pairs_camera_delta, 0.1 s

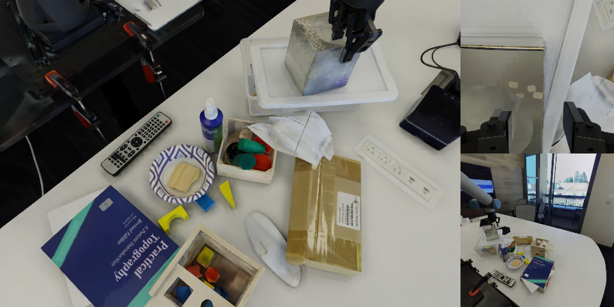R 223 -213 593, 1 50 87, 31 82 -47, 36. Camera 670, 1 -45 -89

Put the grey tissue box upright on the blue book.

position x=-3 y=+3 z=+4 rotation rx=+0.1 ry=-0.4 rz=+0.2 grip=-36
